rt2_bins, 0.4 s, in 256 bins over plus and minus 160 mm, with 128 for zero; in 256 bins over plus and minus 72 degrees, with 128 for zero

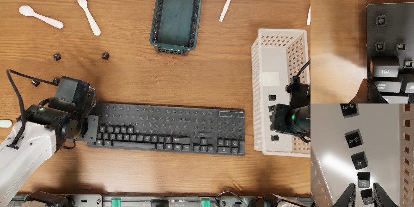R 225 -318 46, 7 -2 -100, -19 -98 1, 19. L 208 207 31, 9 2 -100, -9 -100 -3, 0. Camera 133 3 719, 21 2 -98, 1 -100 -2

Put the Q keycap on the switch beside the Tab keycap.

0 128 128 128 128 128 128 202 138 131 154 128 124 120 255
